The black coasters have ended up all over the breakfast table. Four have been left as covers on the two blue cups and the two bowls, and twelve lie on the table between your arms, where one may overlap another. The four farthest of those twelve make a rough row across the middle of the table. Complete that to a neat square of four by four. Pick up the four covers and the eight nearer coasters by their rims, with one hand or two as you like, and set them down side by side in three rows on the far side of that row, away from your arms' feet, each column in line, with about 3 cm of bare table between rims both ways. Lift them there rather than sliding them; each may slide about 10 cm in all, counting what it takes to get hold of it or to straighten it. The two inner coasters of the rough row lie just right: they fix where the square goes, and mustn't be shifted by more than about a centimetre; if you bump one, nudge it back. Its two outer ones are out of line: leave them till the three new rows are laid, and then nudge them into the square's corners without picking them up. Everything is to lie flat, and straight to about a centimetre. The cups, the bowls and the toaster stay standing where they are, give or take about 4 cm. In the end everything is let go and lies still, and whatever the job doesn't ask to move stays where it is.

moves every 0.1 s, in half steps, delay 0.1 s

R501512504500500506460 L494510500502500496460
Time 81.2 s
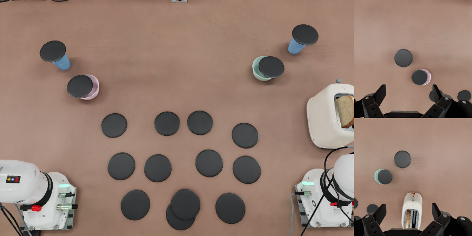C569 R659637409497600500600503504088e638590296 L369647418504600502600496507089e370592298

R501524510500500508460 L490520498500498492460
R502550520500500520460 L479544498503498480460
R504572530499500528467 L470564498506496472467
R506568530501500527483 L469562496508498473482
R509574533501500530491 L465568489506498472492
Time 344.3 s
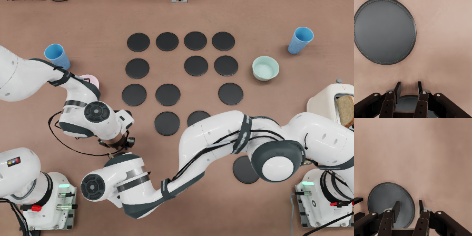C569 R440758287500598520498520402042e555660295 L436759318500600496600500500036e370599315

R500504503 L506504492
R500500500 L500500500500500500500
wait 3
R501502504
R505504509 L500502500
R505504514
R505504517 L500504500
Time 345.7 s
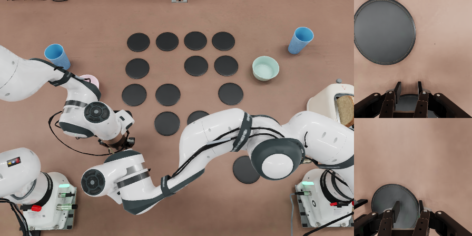C569 R440758290500598520496520402042e556661296 L437759318500600496600500499036e370599315

R500500500
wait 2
R503502503500496500500
R504504507
R505504511 L500502500
R504504516 L497502500
R505504520500494500500 L497504500
R504504521500494500500 L497504500
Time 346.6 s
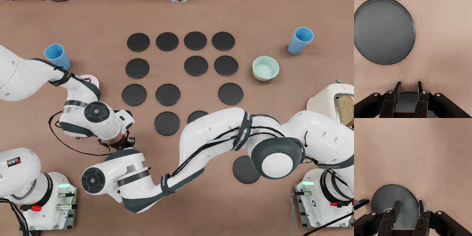C569 R440758292500598520496520402042e556661297 L437759318500600496600500500036e370599316

R504504516500492500500 L497504500
R504504513500492500500 L499504499
R504504510500492500500 L499504499
R504504510500492500500 L499504499
R504504510500492500500 L499504499
R504504510500492500500 L499504499
R504504510500494500500 L499504499
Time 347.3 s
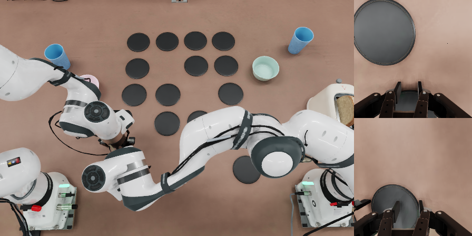C569 R440758292500598519497519402042e556661297 L437759319500600496600500500036e370599316

R504504510 L499504499
R504504510 L499504499
R505504509 L499504499
R505504509 L499504499
R505504509 L499504499
R505504509 L499504499
R505496509 L499504499
R505490509 L499504499
R505478511506500500500 L499504499
R505468511506500500500 L499504499
R505456514511500503500 L497504497
R507444516514502506500 L497504497
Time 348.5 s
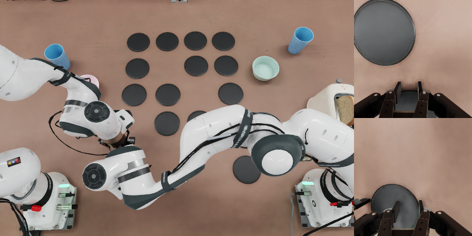C569 R440758293500598519499519402042e556660298 L437759319500600496600500500036e370600316

R505444514514502506500 L497504494
R504450513511504506500 L497504494
R504460510510504504500 L496504490
R503468509507504504500 L497504489
R501472507507506504500 L497504489
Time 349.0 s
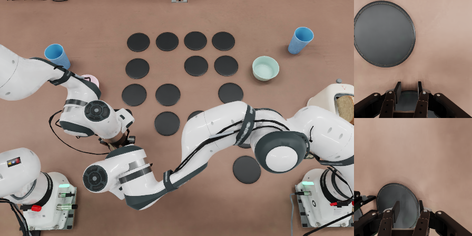C569 R441754293498598522500522402042e557656300 L437759320500600496600500501036e370600316

R501472507507506504500 L497504489
R501474507507504504500 L497504489
R501480507506502503500 L497504489
R503488506e501496504 L497504489
R501498504 L497504489
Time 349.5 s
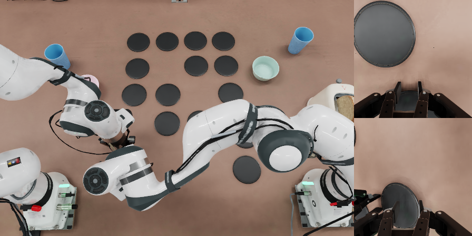C569 R441750294496597525497525403042e558653300 L437759320500600496600500500036e370600316

R501504501 L497504489
R501508501 L497504489
R500506500 L497504489
R499506501 L497504489
R499506501 L497504489
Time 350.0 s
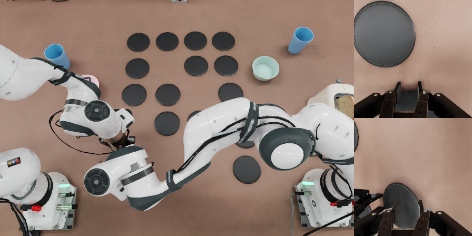C569 R441750294496597525498525403042e558652301 L437759320500600496600500500036e370600316

R499508501 L497504489
R499508501 L497504489
R499508501 L497504489
R497506500 L497504489
R496502501 L497504489
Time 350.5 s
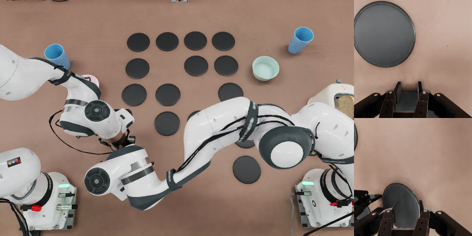C569 R442751294497597525498525403042e558653301 L437759320500600496600500500036e370600316

R494500503 L497504489
R494498503 L497504489
R496498501 L497504489
R496498501 L496504487
R498492504504500510500 L496504487
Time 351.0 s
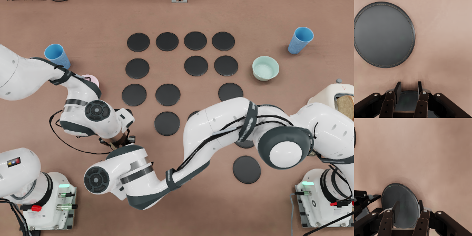C569 R441751294497597524497524403042e558653302 L437759320500600496600500500036e370600316

R498486510507500519500 L496504487
R502484514509502530500 L496504487
R511480520509504536500 L496504487
R522478526509502538500 L496504487
R530480532509498541500 L496504487
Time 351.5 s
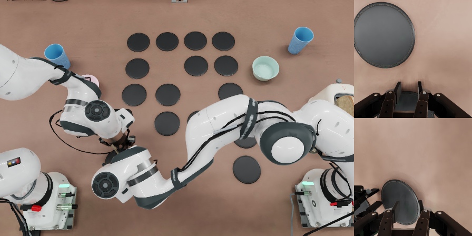C569 R436751294481594527491526404042e560651305 L437759320500600497600500500036e370600316

R536482535510488540500 L496504487
R542488535512480536500 L496504484
R543488531512468527500 L498504477
R543488528512462522500 L498504472
R539484529521462516500 L498504472
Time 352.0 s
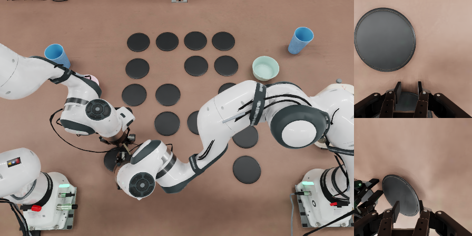C569 R435749296454585526500530405042e566643313 L437759322499600498600501500036e370600316

R537480531527466513500 L498504472
R536476529537478509500 L498504472
R535472531544488505500 L498504472
R533470532544500502500 L498504472
R530468532541508500500 L498504472
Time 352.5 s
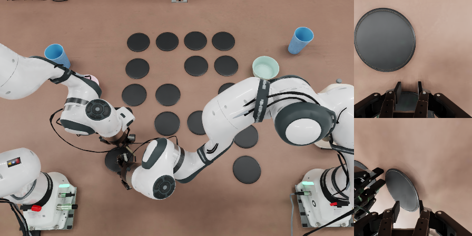C569 R436749295443576532515548413042e567640312 L437759322499600498600501500036e370600316

R530466532537512498500 L498504472
R529468525533512499500 L498504472
R528472504534514498500 L498504472
R529478489537518495500 L498504472
R527482479533518497500 L498504472
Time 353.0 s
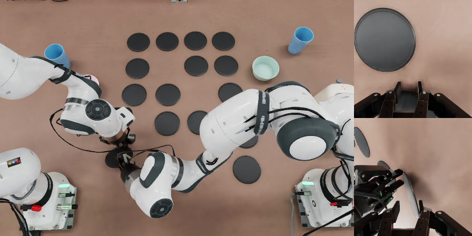C569 R437744302449564558508571430042e564637302 L437759322499600498600501500036e370600316

R522484476527518496500 L498504472
R520492481521518496500 L498504472
R522500488516520493500 L498504472
R522514488506516494460 L498504472
R522524488499510493460 L498504472
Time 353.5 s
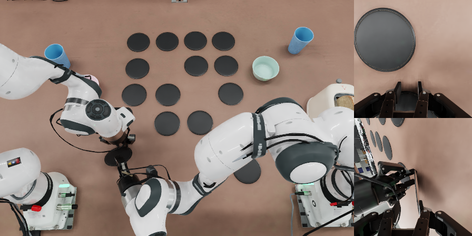C569 R437739300454551573502582443041e561638294 L437759322499600498600501500036e370600316

R522528488493506493460 L498504472
R523528492490506493474 L498504472
R521524491490504493489 L498504472
R523524489490504493495 L498504472
R521524491492504494495 L498504472
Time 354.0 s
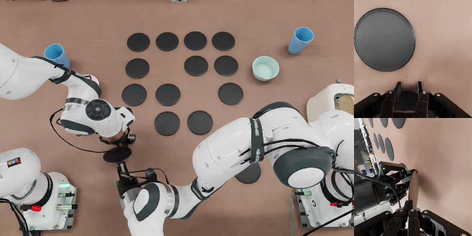C569 R438740300456552573501582443005e560639292 L437759322499600498600501500036e370600316

R519520493494502494495 L498504472
R516514499496500496495 L498504472
R510506504 L498504472
R508502506 L498504472
R507502507 L498504472
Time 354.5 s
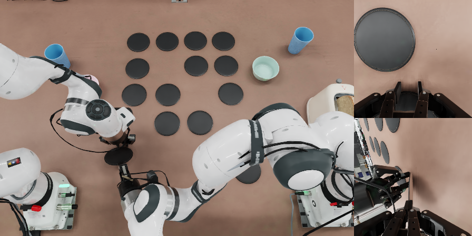C569 R439742298458555572502580440004e560639291 L437759322499600498600501500036e370600316

R507502507 L498504472
R507502507 L498504472
R507502507 L498504472
R507502507 L498504472
R507500507 L498504472
R507500507 L498504472
R507500507 L498504472
R507500507 L498504472
R507500507 L498504472
R507500507 L498504472
R507500507 L498504472
R507500507 L498504472
R507500507 L498504472
R507500507 L498504472
R507500507 L498504472
R507500507 L498504472
R507500507 L498504472
R507500507 L497498489
R507500507 L500494506
R507500507 L498488507
R507500507 L498484510
R507500507 L500484508
R504496504 L501488504
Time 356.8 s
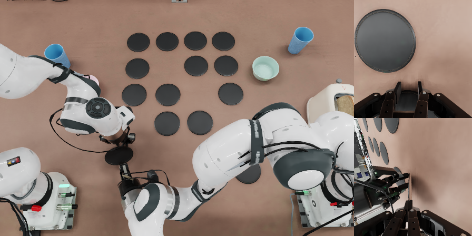C569 R440744299458555572503580440004e560639291 L437758323500600497600500500036e369600316

R502480496 L500490500
R499468487 L500492497
R505442476501500499496 L500492497
R509418466 L499492499
R534406460503502500496 L496494501
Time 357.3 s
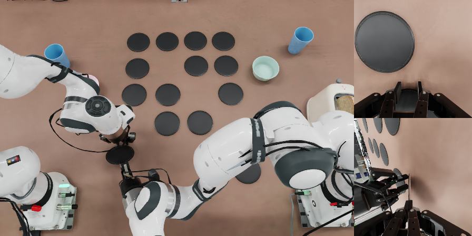C569 R441741298459557571503579439004e562636291 L437758323500600496600500500036e368600316

R556406458 L493498501e486502502
R559428463 L494500500e487504504
R574450471 L499494496501502499500
R585468479504502502496 L502488496501504499500
R597478480 L502482496503506500500
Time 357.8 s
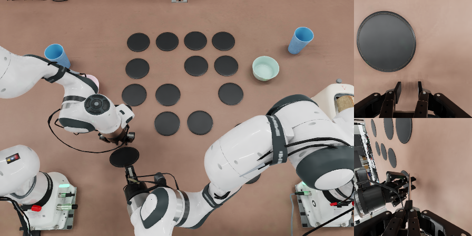C569 R451732294460557572505580440004e567626291 L437757322500600495600500499036e366599315

R573478481501504504496 L499486499
R574474479501504507496 L499484487504510502506
R576470478501504507496 L499482473504514502506e486490483
R585470477501504507496 L500478462503518503506e482490478
R567468478501502507496 L499482470503514503500
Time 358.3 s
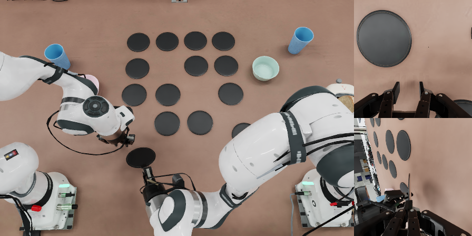C569 R468733294463557573505580440004e573617291 L437753318499600497600500491042e363598312

R568466488504502507496 L503486453503520503500
R571466496504502507496 L504488435504526502500
R575470500501502507496 L506490422504530502500
R576470513501502507496 L506492411504534502500e503498497
R572468523500500508496e563444485 L506494411506536503500e508500503
